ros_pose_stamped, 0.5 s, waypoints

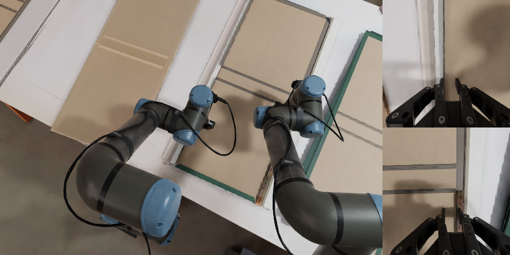R 618 -127 27, 0 -1 -100, 5 -100 1, 35. L 423 181 27, 0 0 -100, 5 -100 0, 36. Camera 70 28 1266, 26 13 -96, 46 -89 0
right_pose: {position: {x: 0.6178, y: -0.1274, z: 0.0268}, orientation: {x: 1.000, y: 0.024, z: -0.002, w: 0.003}}
right_gripper: {position: 0.0351}
left_pose: {position: {x: 0.4232, y: 0.1813, z: 0.0267}, orientation: {x: -1.000, y: -0.023, z: -0.001, w: 0.001}}
left_gripper: {position: 0.0356}

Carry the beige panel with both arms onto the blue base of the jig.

right_pose: {position: {x: 0.6174, y: -0.1052, z: 0.0237}, orientation: {x: 1.000, y: 0.024, z: 0.001, w: 0.002}}
right_gripper: {position: 0.0353}
left_pose: {position: {x: 0.4239, y: 0.1587, z: 0.0226}, orientation: {x: -1.000, y: -0.025, z: -0.001, w: 0.001}}
left_gripper: {position: 0.0349}
